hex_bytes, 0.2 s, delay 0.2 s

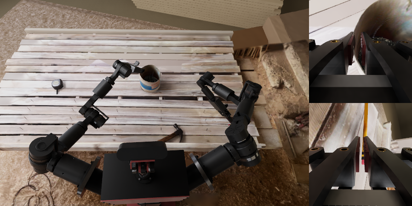R 540 1212 556, 66 54 -52, 19 -79 -58, 5. L -99 1121 948, 35 77 53, 86 -3 -51, 10. Camera 1360, 0 86 50, 100 0 0

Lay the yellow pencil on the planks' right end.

800800800800800800CB78037FA8048048027F78D0
